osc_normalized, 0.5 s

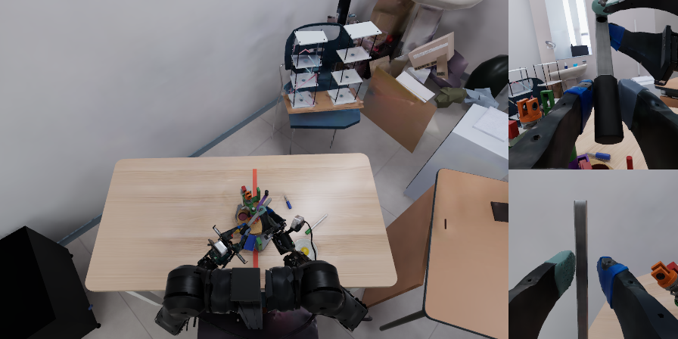R 281 -37 294, 83 48 30, 51 -43 -74, 20. L 240 22 233, 57 -71 41, -74 -66 -14, 16. Camera -131 -18 1224, 52 1 -86, -2 -100 -2

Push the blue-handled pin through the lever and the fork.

[-0.007, -0.102, -0.063, -0.297, 0.077, 0.233, 0.22, 0.132, 0.135, 0.051, 0.459, -0.288, 0.050, 1.00]
